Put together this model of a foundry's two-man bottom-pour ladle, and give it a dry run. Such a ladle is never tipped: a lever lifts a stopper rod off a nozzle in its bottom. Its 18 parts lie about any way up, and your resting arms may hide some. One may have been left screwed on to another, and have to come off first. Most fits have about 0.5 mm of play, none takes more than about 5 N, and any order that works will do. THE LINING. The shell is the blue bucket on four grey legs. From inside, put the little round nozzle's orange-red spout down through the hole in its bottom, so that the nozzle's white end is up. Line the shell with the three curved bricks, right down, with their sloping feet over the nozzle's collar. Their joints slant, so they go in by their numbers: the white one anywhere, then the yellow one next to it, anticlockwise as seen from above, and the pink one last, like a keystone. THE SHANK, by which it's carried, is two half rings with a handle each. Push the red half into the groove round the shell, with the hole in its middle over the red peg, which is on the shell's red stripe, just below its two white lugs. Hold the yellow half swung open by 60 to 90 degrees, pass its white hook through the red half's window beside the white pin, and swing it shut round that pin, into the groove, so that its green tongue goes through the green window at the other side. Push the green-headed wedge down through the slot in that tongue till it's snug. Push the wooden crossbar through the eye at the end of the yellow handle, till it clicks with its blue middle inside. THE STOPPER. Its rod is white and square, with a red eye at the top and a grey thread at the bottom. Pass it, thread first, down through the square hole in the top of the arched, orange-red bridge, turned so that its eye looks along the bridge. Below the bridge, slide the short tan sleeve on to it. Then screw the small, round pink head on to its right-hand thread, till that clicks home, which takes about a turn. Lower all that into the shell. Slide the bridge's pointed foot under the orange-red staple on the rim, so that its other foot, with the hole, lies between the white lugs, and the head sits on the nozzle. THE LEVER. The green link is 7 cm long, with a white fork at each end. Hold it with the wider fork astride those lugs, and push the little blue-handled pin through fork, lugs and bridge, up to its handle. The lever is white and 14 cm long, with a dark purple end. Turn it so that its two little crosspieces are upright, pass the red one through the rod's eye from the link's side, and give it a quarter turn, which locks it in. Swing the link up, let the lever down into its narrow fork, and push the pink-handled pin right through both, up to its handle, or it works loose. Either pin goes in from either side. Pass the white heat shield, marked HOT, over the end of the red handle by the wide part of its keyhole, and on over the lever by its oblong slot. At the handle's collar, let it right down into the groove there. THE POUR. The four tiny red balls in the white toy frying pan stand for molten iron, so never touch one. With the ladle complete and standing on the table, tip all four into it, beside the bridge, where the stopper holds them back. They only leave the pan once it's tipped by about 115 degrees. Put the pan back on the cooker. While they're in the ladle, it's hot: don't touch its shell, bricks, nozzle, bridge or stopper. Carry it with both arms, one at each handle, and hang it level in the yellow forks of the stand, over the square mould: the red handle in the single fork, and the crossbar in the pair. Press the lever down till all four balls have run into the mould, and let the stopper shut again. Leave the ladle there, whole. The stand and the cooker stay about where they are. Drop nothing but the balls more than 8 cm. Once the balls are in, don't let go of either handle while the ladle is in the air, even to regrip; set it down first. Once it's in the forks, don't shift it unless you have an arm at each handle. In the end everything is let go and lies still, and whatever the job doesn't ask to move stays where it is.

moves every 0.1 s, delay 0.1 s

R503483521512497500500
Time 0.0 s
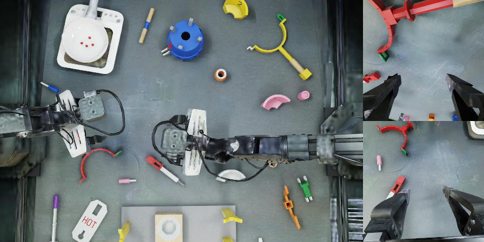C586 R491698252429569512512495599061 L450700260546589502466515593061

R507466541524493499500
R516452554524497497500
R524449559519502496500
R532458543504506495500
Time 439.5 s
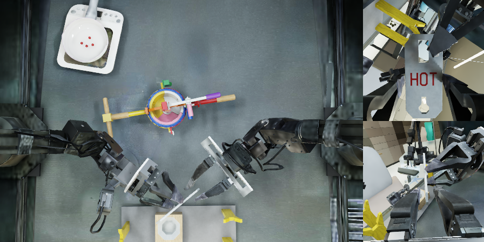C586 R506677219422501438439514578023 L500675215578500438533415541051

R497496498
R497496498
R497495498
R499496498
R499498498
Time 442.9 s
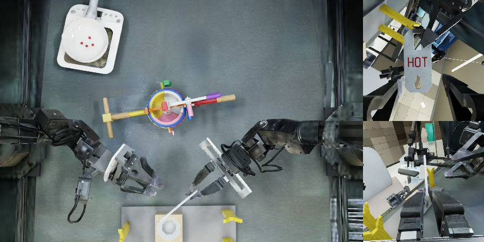C586 R506675219420502440440513579004 L486669227584503446531416544051

R544481528508522488498 L483503578490467521500
R549485532507525486498 L488510581487464522500
R549491536503527484498 L488515582484462521500
R548495540500528483498 L487516582481462520500
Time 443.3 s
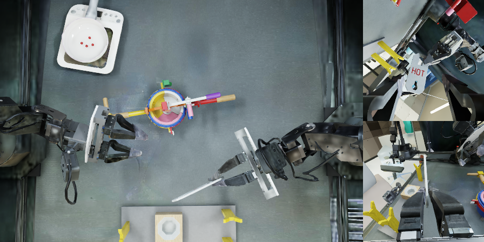C586 R521666231408517466467512594004 L480670254596520483527432568051

R546500544494529480498 L482516579478461518500
R545504545490530478498 L479515577478460516500
R540508544486530474498 L475511574478460513500
R536510542482530472498 L471509571478459512500
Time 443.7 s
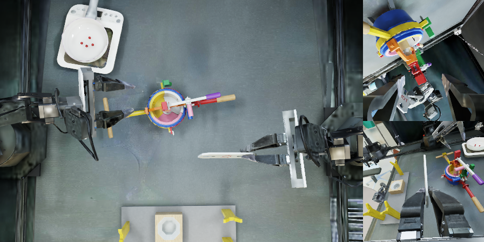C586 R536664248408538498508524597004 L472676280589541520499457590051

R529508537480528471498 L466507568479459510500
R524507536479528470498 L462506564479458509500
R518507533479526470498 L460504558479458507500
R510505520486516480498 L473501539488471505500
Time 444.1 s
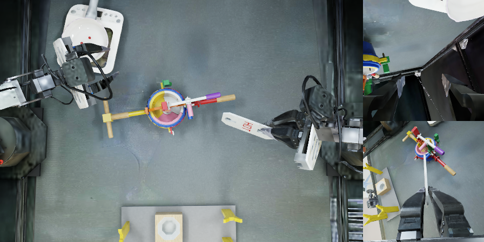C586 R546665260428568513549536579004 L458680302565560546455482587051

R508507520485516479498 L473498539492473506500
R507508521481518476498 L469498540489468505500
R508510527477523471498 L461500544484460504500
R505511527474522470498 L465502541482457502500
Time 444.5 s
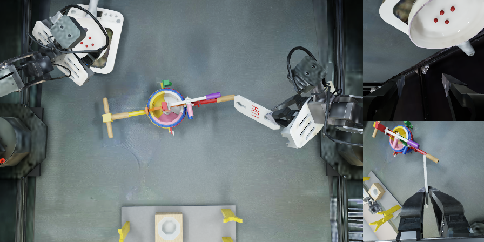C586 R549668267453587510575534557004 L446681314541571557424491565051

R503511525472520470498 L470504538481457501500
R498513523470517471498 L491515541482463502500
R495513523468516472498 L508525545482469503500
R489516522467512474498 L512519532489482502500
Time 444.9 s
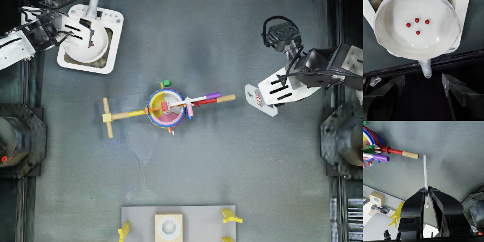C586 R549672274483598488593520532004 L440685325515583554404500528051

R484517522467510476498 L506506518496492501500
R480516516473505482498 L503497508
R478512511480502487498 L502495506
R486506504489500493498 L502496505
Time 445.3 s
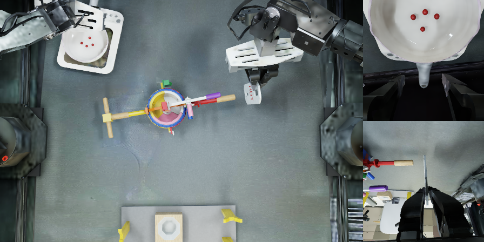C586 R542678281507588454599501516004 L442689330508587548401500517051

R494501501495499497498 L501495506
L500496504
L500497503
L500498502
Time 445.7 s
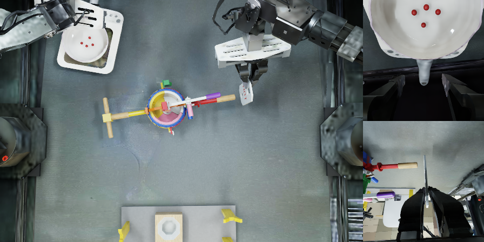C586 R540679282509586451599499516004 L442688331508587549401500516051

hold
hold
hold
hold
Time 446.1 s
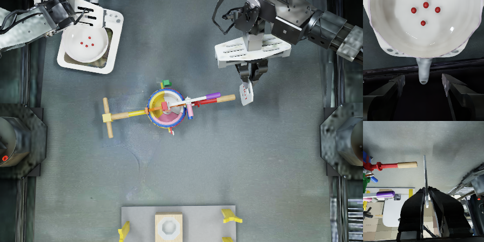C586 R541679282509586450599499517004 L442688331508587549401500516051

hold
R497500500
R493500499
R491500499
R490499497500500501498
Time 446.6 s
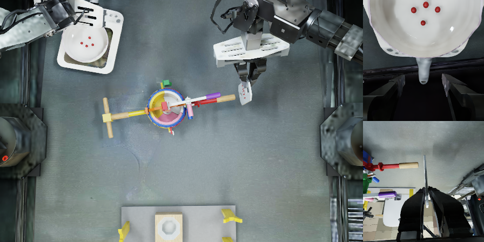C586 R539679282509586450599499517004 L442688331508587549401500516051

R493499497
R496500498
hold
hold
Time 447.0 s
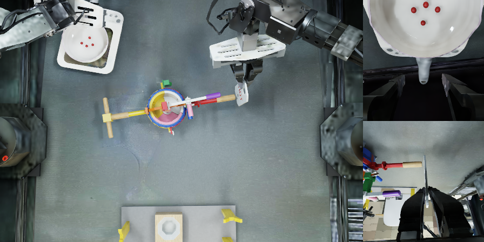C586 R537679281509586450599500517004 L442688331508587549401500516051

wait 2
R498500499
R497499499
R496500499
R496500499499499500498
R496500498
R497500499
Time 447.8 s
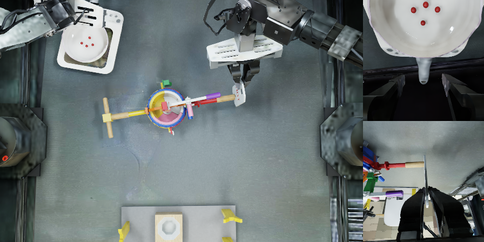C586 R536679281509586450599500517004 L442688331508587549401500516051

R497500499
R497499499
R497499499
R497500499
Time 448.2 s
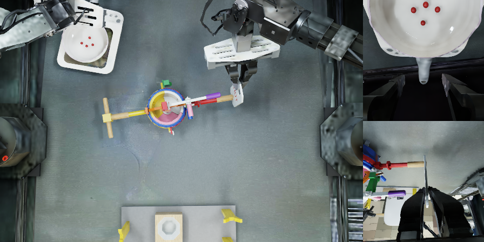C586 R535679281509586450598500517004 L442688331508587549401500516051

R498500499
hold
hold
hold
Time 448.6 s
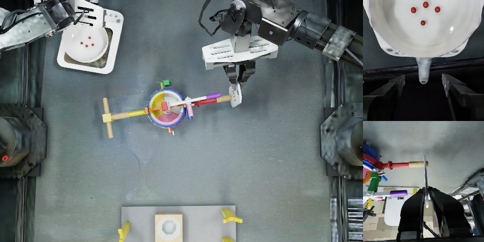C586 R534679280509586449598500518004 L442688331508587549401500516051

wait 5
R496500499
R493500499
R490500498
R490500498
R489499499
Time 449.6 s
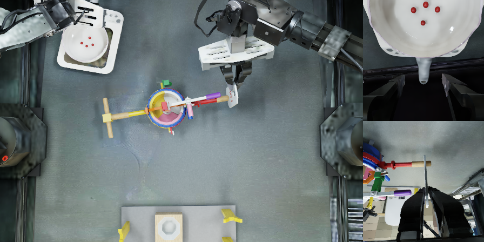C586 R531679280509586449598500517004 L442688331508587549401500516051

R489500499
R490500499
R490500498
R494499499
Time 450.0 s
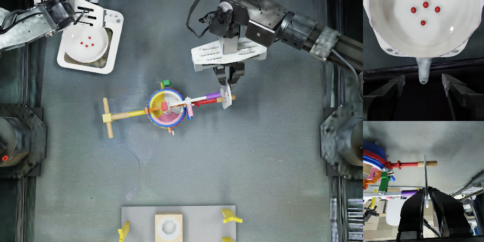C586 R528679279509586449598500517004 L442688331508587549401500516051

R497499500
hold
hold
hold
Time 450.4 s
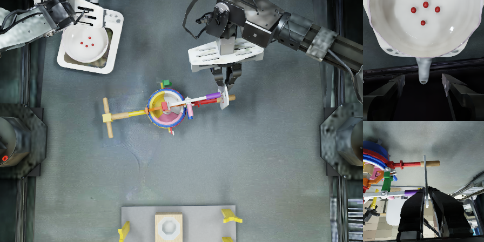C586 R527679279509586449598500518004 L442688331508587549401500516051

R498499500
R496499500
R495500499
R496500499
R496500499
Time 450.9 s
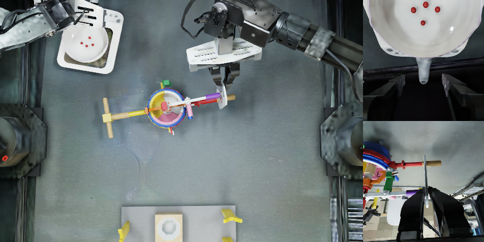C586 R525679279509586449598500517004 L442688331508587549401500516051

R495500499
R495499499
R495499499
R496500499
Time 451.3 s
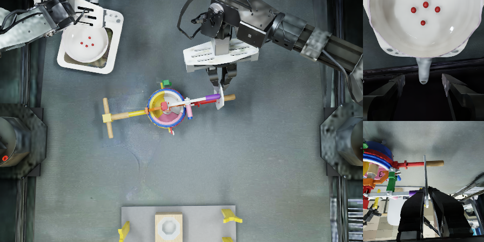C586 R524679279509586449598500517004 L442688331508587549401500516051

R496500499
R495499499
R494499498
R496500498
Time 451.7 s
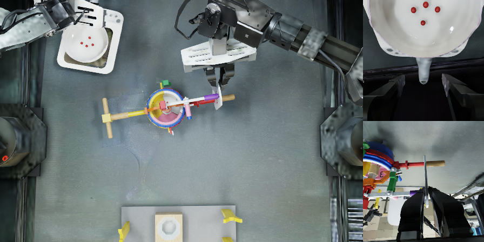C586 R523679279509586449598500517004 L442688331508587549401500516051

R498500498
R498500499
R499500499
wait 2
R501499499
R502500499
R503499499
R505499499
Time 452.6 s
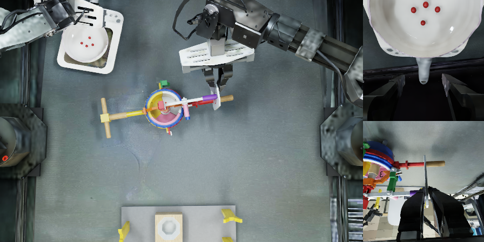C586 R522679279509586449598500517004 L442688331508587549401500516051

R504500499
R502499499
R501498499
R500498499
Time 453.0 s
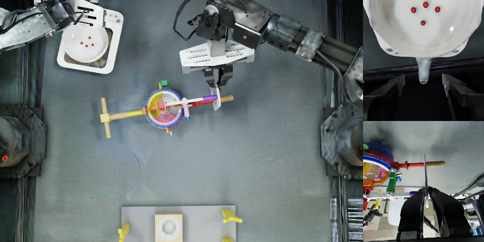C586 R522679278509586449599500517004 L442688331508587549401500516051

R499498499
R497498499
R496498499
R496499499
R497499499
hold
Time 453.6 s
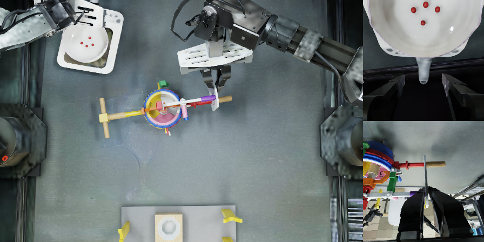C586 R521679278509586449598500517004 L442688331508587549401500516051

hold
hold
hold
R500499500500500500514
R500500499500500500506
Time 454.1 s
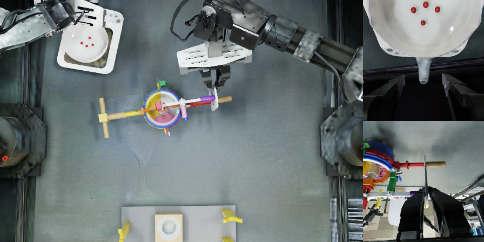C586 R521679278509586449598500517006 L442688331508587549401500516051

hold
hold
hold
hold
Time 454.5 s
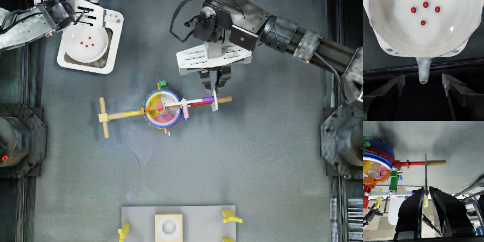C586 R521679277509586449598500518008 L442688331508587549401500516051

R501500502
R501500503
R500500504
R500500505
R501501504
R501501503
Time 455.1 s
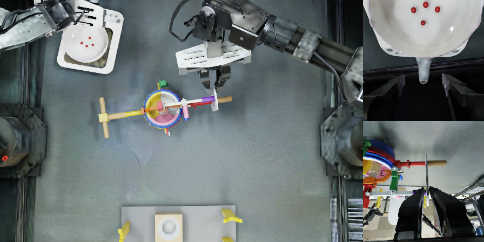C586 R520679278509586449598500518008 L442688331508587549401500516051

R501501503
R501501503
R501501503
R501500503
R501500503
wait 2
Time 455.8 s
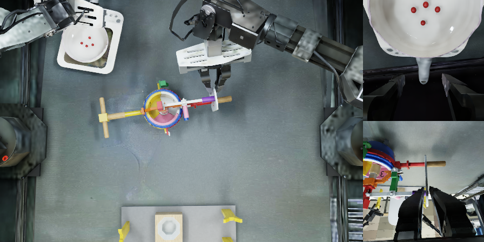C586 R520679278509586449598500517008 L442688331508587549401500516051

hold
hold
R500500500500500500493
R500500500500500500493
hold
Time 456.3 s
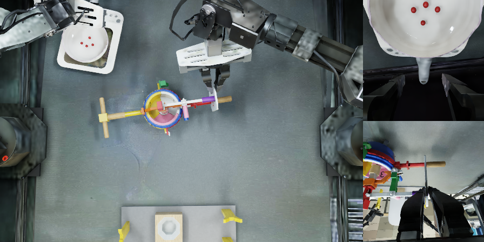C586 R520679278509586449598500517004 L442688331508587549401500516051

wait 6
R498499501499501499498
R496498501498501499498
R494498499
R493499499
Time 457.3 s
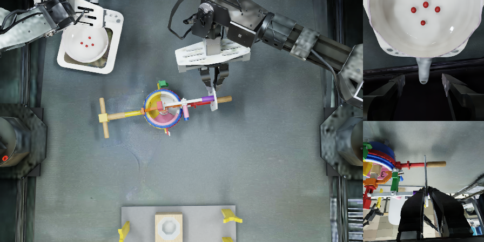C586 R520679279509585448598500517004 L442688331508587549401500516051

R493499498
R492500497
R492500496
R492500495
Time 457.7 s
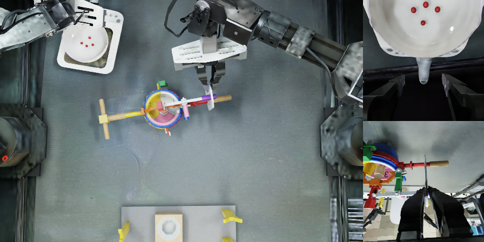C586 R518679280509585448599500516004 L442688331508587549401500516051

R494500495
R496500495
R498500496
R498499496
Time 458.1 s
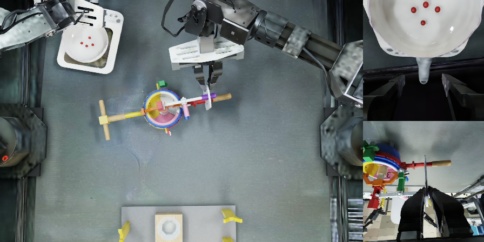C586 R517679280509585448599500516004 L442688331508587549401500516051

R498499496
R498499496
R499500496
R500500498
hold
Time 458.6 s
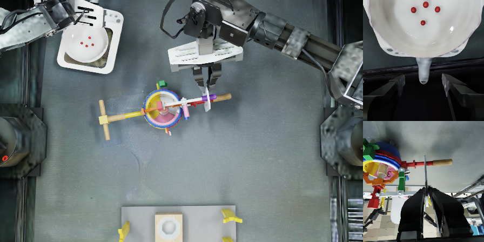C586 R516678279509585448599499516003 L442688331508587549401500516051

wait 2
R497500499
R493500499499499500498
R491500499
R491499499499498501498
R491499499
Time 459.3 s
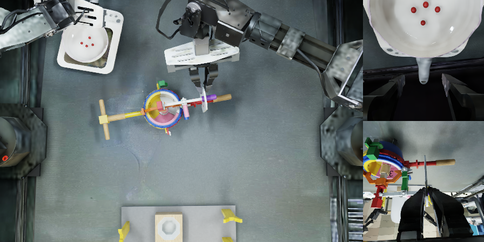C586 R514678278509584447598500517003 L442688331508587549401500516051

R492500499
R494500500
R495500500
R496500500
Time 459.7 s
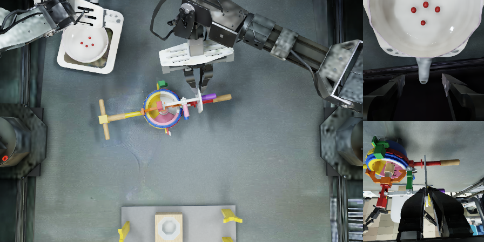C586 R511678278509584447598500518003 L442688331508587549401500516051

R496500499
R497500499
R498500500
R499500500
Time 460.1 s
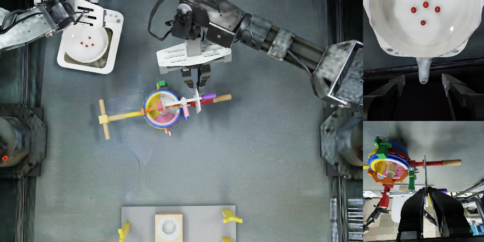C586 R510678278509584447598500518003 L442688331508587549401500516051

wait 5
R500501500
R501501500
R501502500
R501504500
R501505500
R501505500
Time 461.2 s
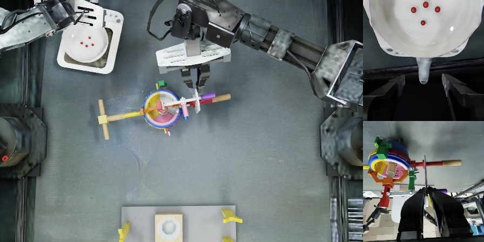C586 R510679278509584447598501518003 L442688331508587549401500516051

R502505499
R502505499
R503504500
R503504500
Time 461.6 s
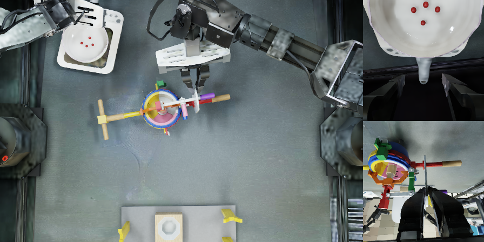C586 R510679278509585447598501517003 L442688331508587549401500516051

R503504499
R503504499
R502502500
R502501501
hold
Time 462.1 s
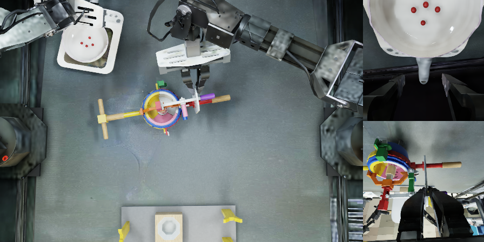C586 R510680278509584447598501518004 L442688331508587549401500516051

R501502500
R501503500
R501503500
R500504501
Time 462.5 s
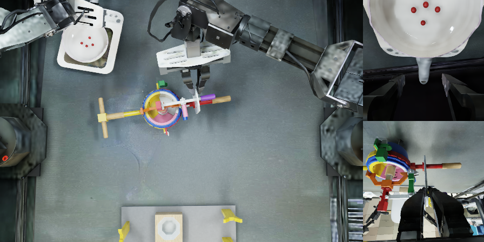C586 R510681277509584447598501518004 L442688331508587549401500516051

R500503502
R500504502
R500502502
R500502502
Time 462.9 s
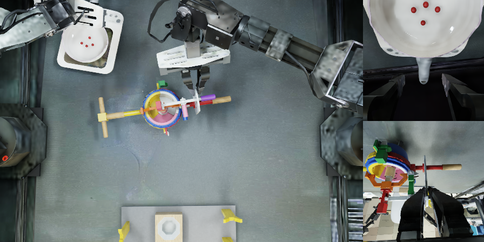C586 R510681277509584447598500518004 L442688331508587549401500516051

R500500501
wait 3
R500500501500499500514
R501500501500499500508
R500501501500500500505
hold
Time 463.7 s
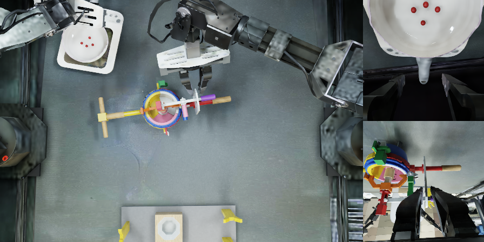C586 R510682278510584447598500519012 L442688331508587549401500516051

hold
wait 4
R499490506
R498480512
R498467516502503499527
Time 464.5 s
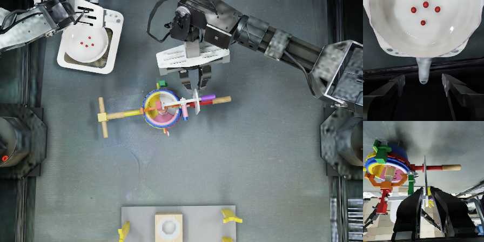C586 R510679278510584447598501520012 L442688331508587549401500516051

R498459519504506497527
R494463510511518491517
R490470500516528486500
R486479492518534485500
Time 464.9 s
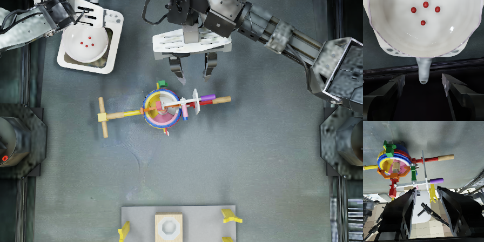C586 R508669283510588454599488498038 L442688331508587549401500516051

R484481485519534486500
R483484486519536489500
R482485488519537492500
R482487490518539494500
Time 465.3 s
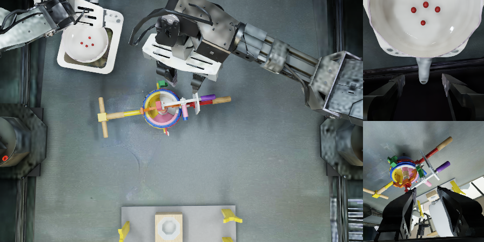C586 R503666278510594468587476457038 L442688331508587549401500516051

R482488489518540496500
R481490488517540498500
R480491488517540500500
R478500488516539501500
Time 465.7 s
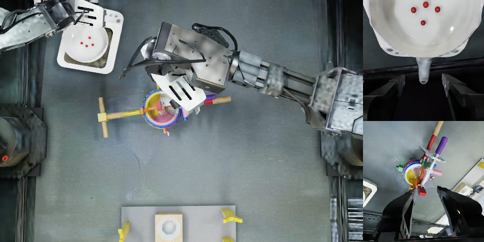C586 R495665273504599486547486413038 L442688331508587549401500516051

R477508489515538502500
R484507493510524502500
R492505498505510501500
R498501503502503500500
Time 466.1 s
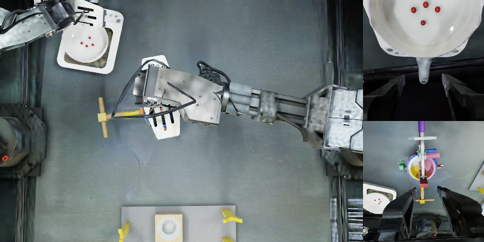C586 R489667268500600497518498402038 L442688331508587549401500516051

R500500505
R500499504
R500498504
R500500504
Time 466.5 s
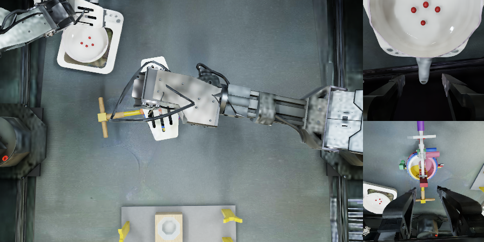C586 R489667269500600499516499401038 L442688331508587549401500516051

R501500503
R501500503
hold
hold
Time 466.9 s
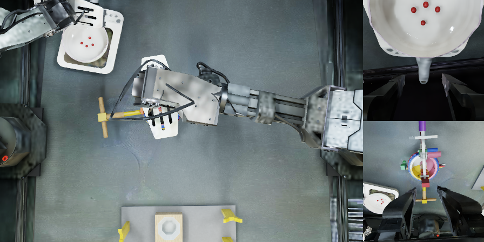C586 R489668270500600499516499401038 L442688331508587549401500516051

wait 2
R500508500
R499517501
R500523501
R501524500500501500500
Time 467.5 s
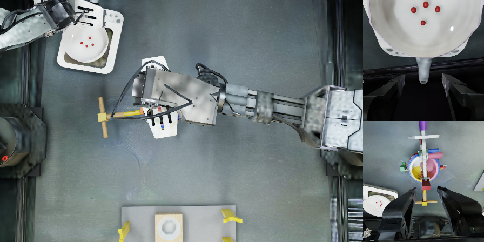C586 R489673270500600499515499401038 L442688331508587549401500516051

R501523500
R501521499
R501518499
R501515499
